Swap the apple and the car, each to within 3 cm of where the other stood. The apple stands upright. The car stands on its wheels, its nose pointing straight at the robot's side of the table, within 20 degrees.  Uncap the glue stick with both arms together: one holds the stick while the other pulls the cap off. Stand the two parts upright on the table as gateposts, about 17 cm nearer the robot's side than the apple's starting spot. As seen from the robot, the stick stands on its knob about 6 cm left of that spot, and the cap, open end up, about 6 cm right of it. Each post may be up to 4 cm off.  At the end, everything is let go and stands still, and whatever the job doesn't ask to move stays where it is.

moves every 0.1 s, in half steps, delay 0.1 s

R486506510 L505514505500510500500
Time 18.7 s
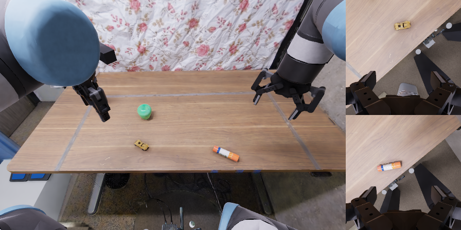C546 R563581332498600499577501436085 L441579330500600502573501432085

R472512519498502502500 L508530512500522500500
R436530541495506505500 L520566526500548500471
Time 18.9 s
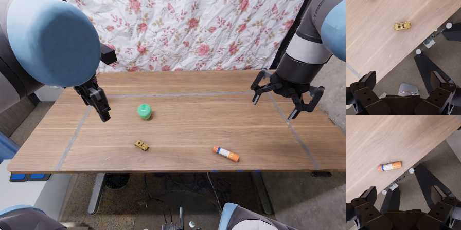C546 R560582334498600499577501436085 L442581331500600502570501428085

R411542557493510507500 L527594533498568502471
R388552571492510509500 L535618541498584502472
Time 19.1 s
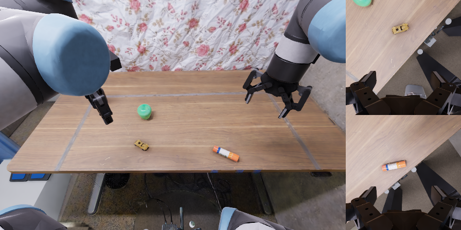C546 R553586338495600497575502434085 L444588335501600502554502416069

R385552573493510507500 L535622541498586502486
R381554574492510509500 L535624543498588502500
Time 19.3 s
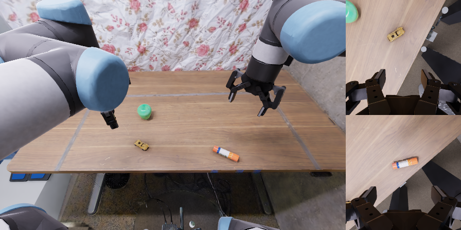C546 R543590345493600495573502432085 L447599339501600502530501405056

R381554574493512507500 L535624543498588502500
R381554574492512509500 L535624543498588502500
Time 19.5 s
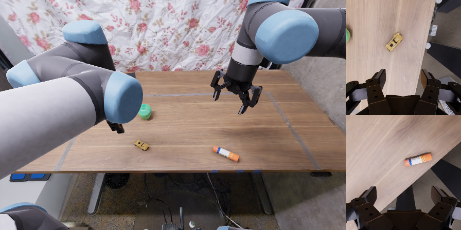C546 R532595352490599493570502429085 L450609343501600501502501400056

R381554574492512509500 L535626541498588502500
R381556574492510509500 L531610534498578502500
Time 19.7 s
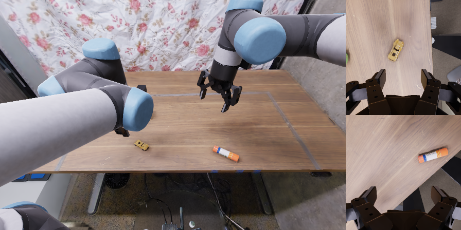C546 R522599359487599492567502426085 L454620347501600501475501403056

R383556575490510508500 L525594529498566502500
R383556575491510506500 L514556515498538502500
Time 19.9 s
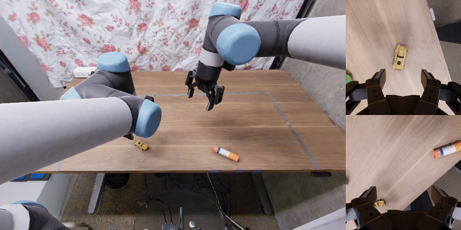C546 R511604366484598490565502424085 L456629351501600501454501411056

R383554575490512508500 L507532505498520502500
R381556574493512507500 L501510496
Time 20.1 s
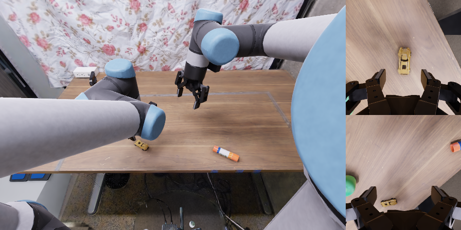C546 R501609373482598488562502422085 L457632352500600500447500415056

R381556574492510509500 L499508496
R381556572493510507500 L499506496
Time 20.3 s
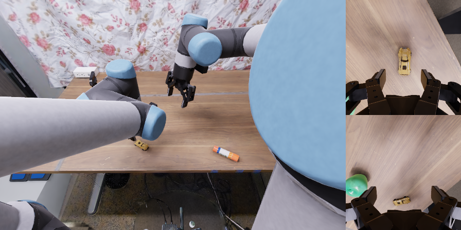C546 R490614380479597487559502419085 L457632352500600500447500415056

R381556572492510509500 L499504496
R384556571491512506500 L500504498
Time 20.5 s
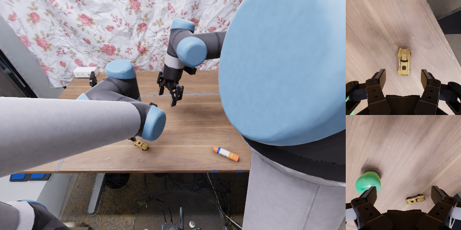C546 R479618387476596485556502417085 L457633351500600500446500416056

R386556571490510508500
R411544553493508505500
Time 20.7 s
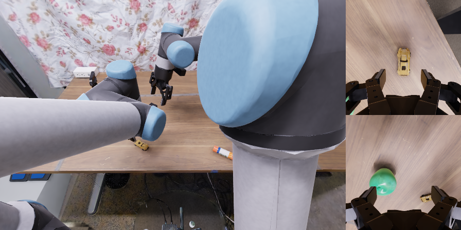C546 R469623394473595484553501415085 L457633351500600500446500416056

R434534537495506505500
R469518515
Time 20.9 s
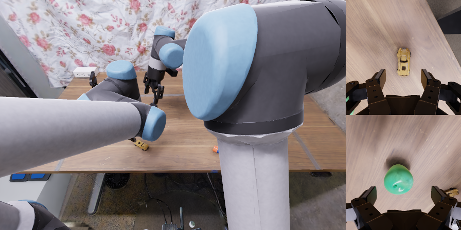C546 R463626398471594483552501414085 L457633351500600500446500416056

R485512505
R499506496
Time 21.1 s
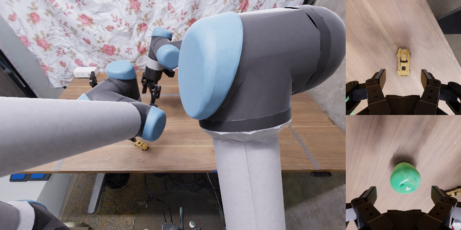C546 R461626399470594483551501414085 L457633351500600500446500416056

R499506496
R499506496
R499506496
R499506496
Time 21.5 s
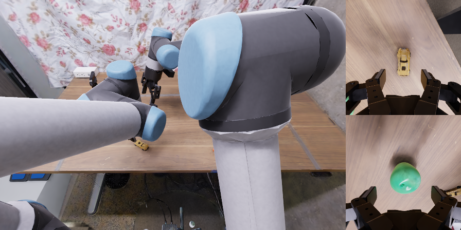C546 R461627399470594483551500414085 L457633351500600500446500416056

R499504496
R500504498
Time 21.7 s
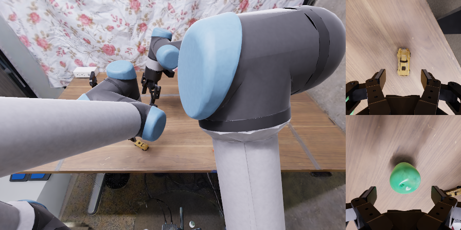C546 R461627399470594483551500414085 L457633351500600500446500416056

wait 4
R495514495 L498514502
R490526490 L495528503500502500500
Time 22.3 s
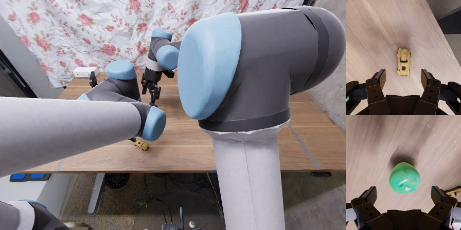C546 R461628399470594482551500414085 L457633351500600500446500416056

R482554485 L495558503
R477574484 L496578501
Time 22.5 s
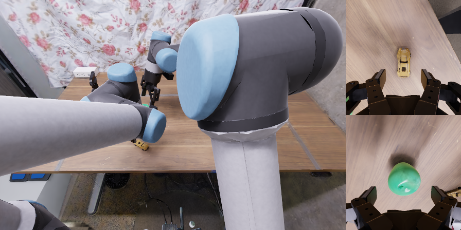C546 R459631397470594482551500414085 L457637352500600500445500416056

R476576486 L498580500
R478564488 L498568500
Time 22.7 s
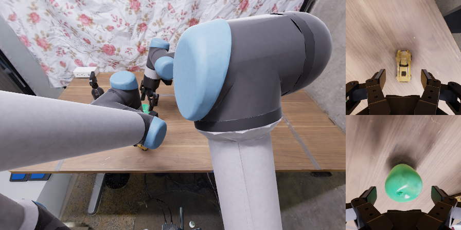C546 R457639396470594482551500414085 L457646351500600499445500416056

R487538494 L498540502
R492524497 L498524502
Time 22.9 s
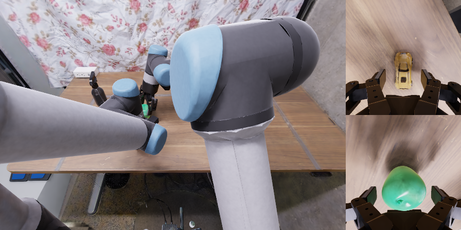C546 R456643395471594482551500414085 L457651351500600499445500416056

R498506500 L500506502
R498504500
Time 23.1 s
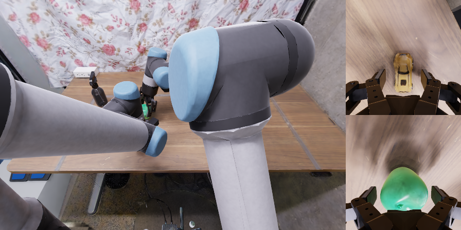C546 R455644395471594482551500414085 L457651351500600499445500416056

hold
hold
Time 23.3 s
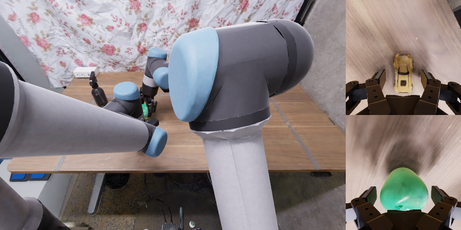C546 R455644395471594482551500414085 L457651351500600499446500416056

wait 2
R498500500500500500460 L498500502500500500460
R498500500500500500460 L498500502500500500460
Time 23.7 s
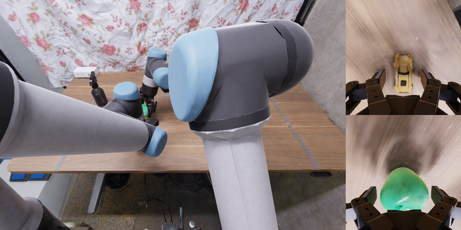C546 R455644395471594482551500414083 L457651352500600499446500416055

R500500500500500500460 L500498500500500500460
R500498500500500500460 L500498500500500500460
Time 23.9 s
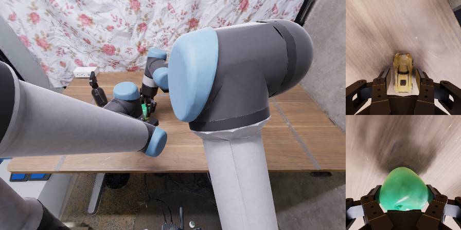C546 R455644395470594482551500414065 L457651352500600499446500416026

R500484500500500500460 L500482500500500500473
R500468500500500500460 L500468500500500500474
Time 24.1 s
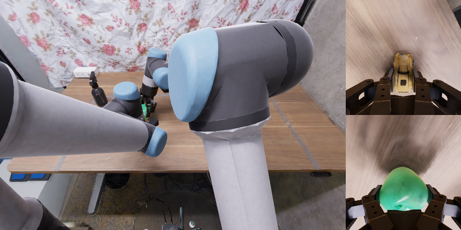C546 R455644395471594482551500414065 L457651351500600499446499416026

R500440500500500500460 L502440502502500500474
R500420502 L502426502
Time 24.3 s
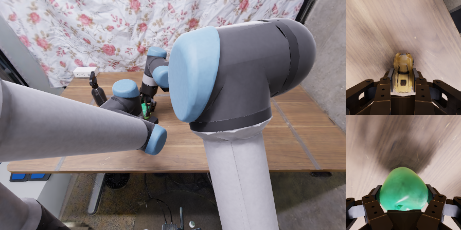C546 R455641395471594482551499414065 L456647351500600499446499416026

R499432504 L502440502
R499456504 L502466500
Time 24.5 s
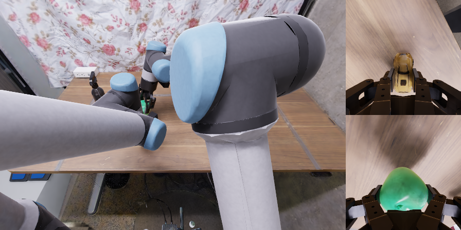C546 R455634395471594481551499414065 L456640352500600500446500416026

R499480504 L502490500
R499482504 L502494502
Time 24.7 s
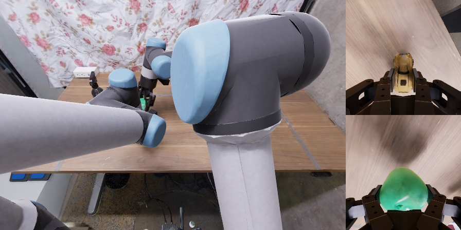C546 R455634395471594481551499414065 L456639351500600500446500416026

R499486504 L502496502
R499486504 L504496503
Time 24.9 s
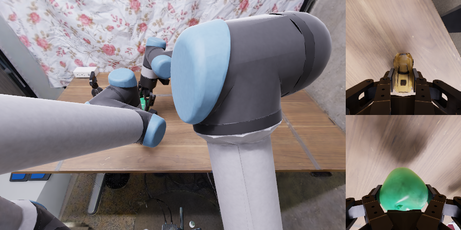C546 R455634395471594481551499414065 L456639351500600500446500416026

R499486504 L502496500
R499486504
R500490502
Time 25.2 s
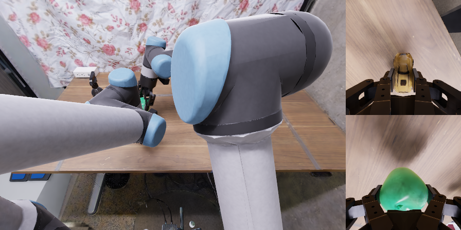C546 R455633395471594482551499414065 L457639352500600500446500416026

R500494500
hold
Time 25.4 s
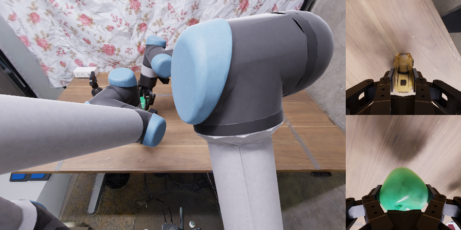C546 R455632395471594482551500414065 L457639352500600500446500416026

hold
hold
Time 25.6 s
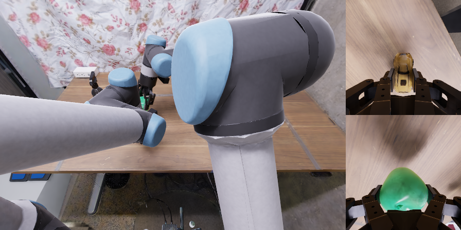C546 R455632395470594482551500414065 L457639352500600500446500416026

hold
R501502482 L484500501
R500502464 L465500500
R502506419 L419500500
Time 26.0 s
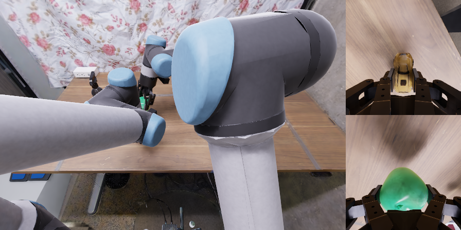C546 R455632392471594482551500414065 L454639352500600500445500416026

R502508387 L385502496
R503508360 L359502495
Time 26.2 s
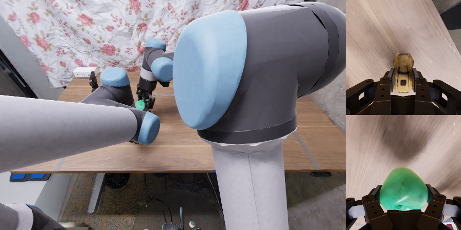C546 R456633383471594482551500414065 L445639352500600500445500416026

R501508356 L355502494
R500514362 L377500496
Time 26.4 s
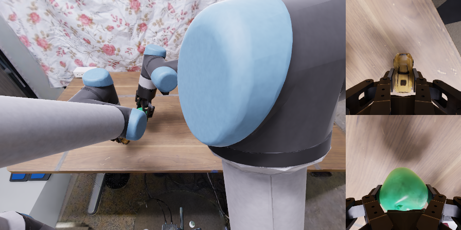C546 R456633370471594482551500414065 L432639351500600500445500416026

R500520372 L403502497
R501536415 L449502499
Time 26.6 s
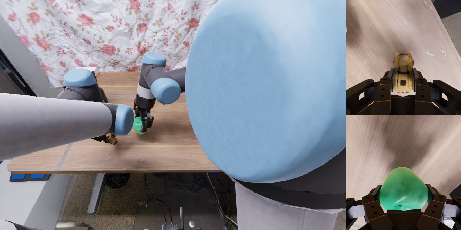C546 R456635358471594482551500414065 L422638351500600500445500416026

R501550447 L474504497
R499552482 L496502499
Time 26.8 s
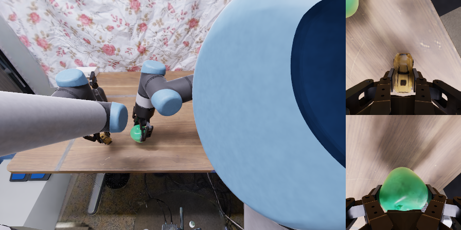C546 R456638353470594483551500414065 L420638351500600500445500416026

R500546490 L496504499
R500530498
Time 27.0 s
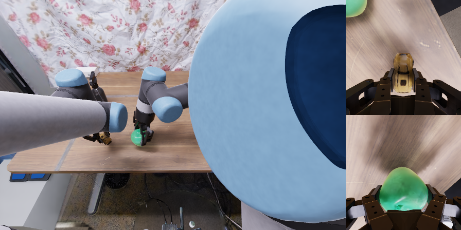C546 R456642352470594483551501414065 L420638351500600500445500416026

R501520496 L498504500
R501512496
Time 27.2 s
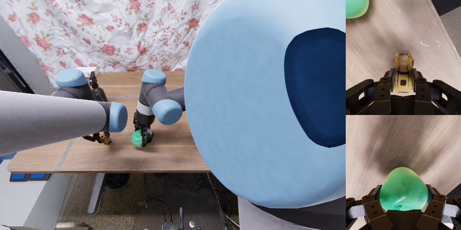C546 R456643352470594483551501414065 L419639351500600500445500416026

R501510496
R501510496
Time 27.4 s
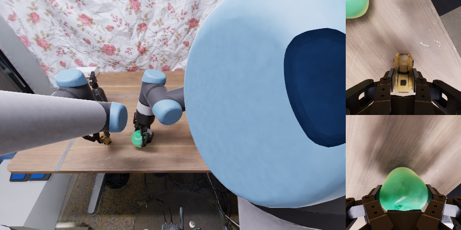C546 R456643352470594483551500414065 L419639351500600500445500416026

R500508498
R500506498
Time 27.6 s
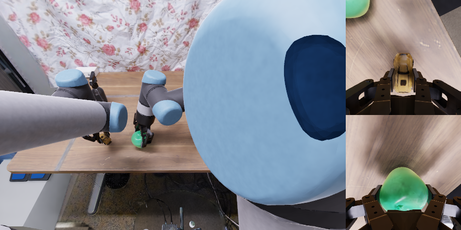C546 R456644351470594482551500414065 L419639351500600500446500416026

hold
hold
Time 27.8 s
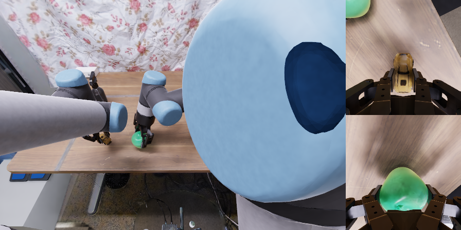C546 R456644351470594482551500414065 L419639351500600500446500416026

hold
hold
R500500500500500500520 L507500507500490500490
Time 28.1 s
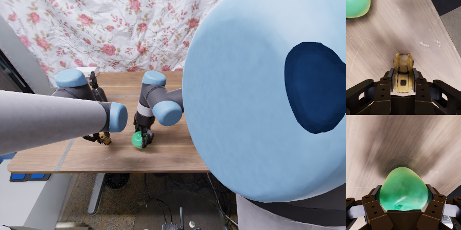C546 R456644351470594482551500414065 L419639351500600500446500416026

R500500500500500500520 L512500514500478500490
R506482503500500500520 L529500534500452500490
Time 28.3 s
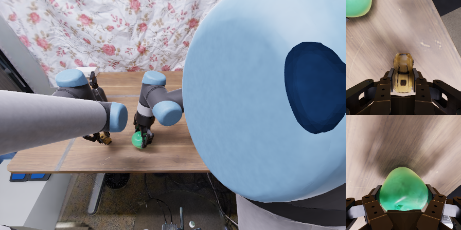C546 R456644351470594482551500414071 L420639352500600500451500413026

R511466506500500500513 L540502548500434500490
R524434512500496500500 L552502562500418500490
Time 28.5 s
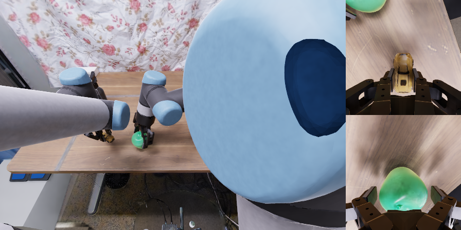C546 R457642351471594482551499414084 L423639356500600500468500405026

R535412518502494500500 L554502564500414500490
R561422511500474500467 L556502565500412500490
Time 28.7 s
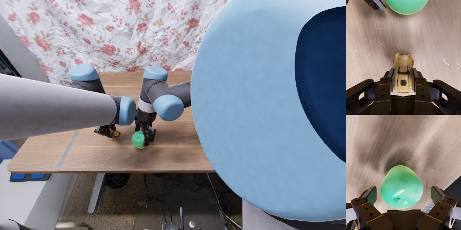C546 R459636352471594481553499415084 L428639362500600500495500400026

R581450502498456502467 L556502563498412500490
R607480491494430501469 L556502563498414500490
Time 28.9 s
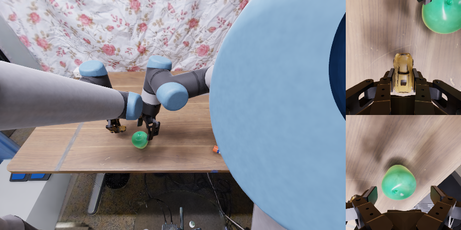C546 R466631352474594476563498422067 L433640368500600500523500403026

R618490486494420501485 L556502563500414500490
R629496482494412501500 L556502563500414500490
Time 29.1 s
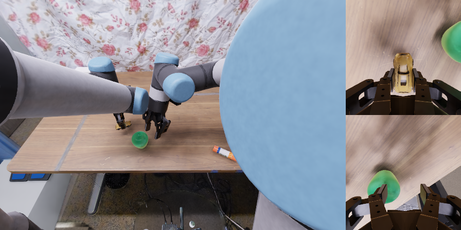C546 R477631350481593468580496441051 L437640374500600500549500413026

R629496482494412501500 L554502562500412500490
R629496484494414501500 L554502564500412500490
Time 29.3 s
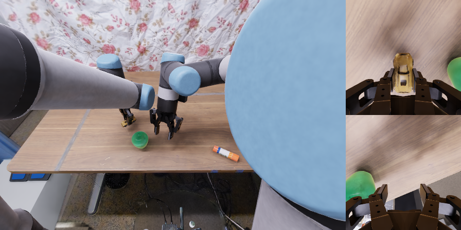C546 R488632348490592461594495465051 L442640379500600500571500430026

R629496484494414501500 L556504563500412500490
R629498482494414501500 L556504563500414500490
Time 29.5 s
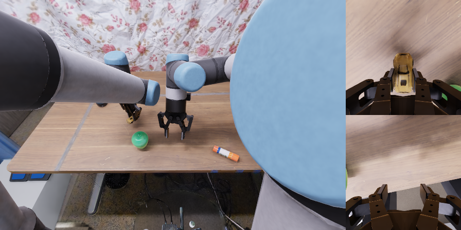C546 R499632346501591458600495492051 L447640385500600500588500453026

R629498480492412501500 L554504560500416500490
R629498480492412501500 L544520550500432500490
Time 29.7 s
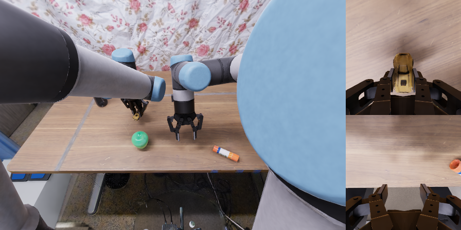C546 R511632344513590457598495520051 L451640391500600500598500478026

R629498482492412501500 L536534539498448500490
R629500482492414501500 L521548520498474500490
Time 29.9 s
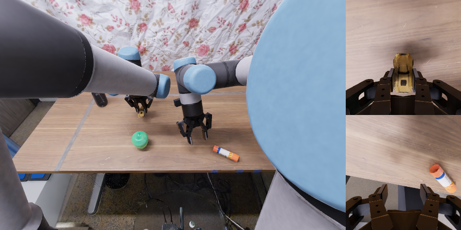C546 R523633342525588460588497547051 L454643395500600500600500496026

R629500482492414499500 L513548508500488500490
R615500484494424499500 L504536501
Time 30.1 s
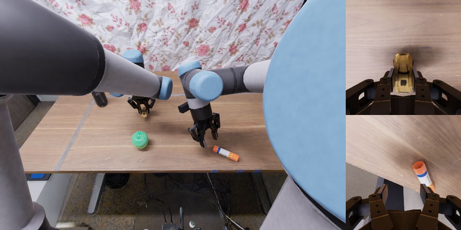C546 R534633341535587466572498569051 L456648396501600500600499501026

R598498487496434499500 L504524499
R558498492498462502500 L502510498
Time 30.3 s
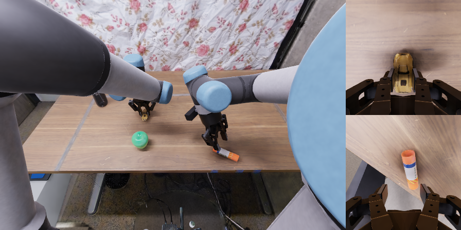C546 R543634339542587473555499583051 L456650396501600500600499502026

R533496498498480500500 L502506498
R510496502
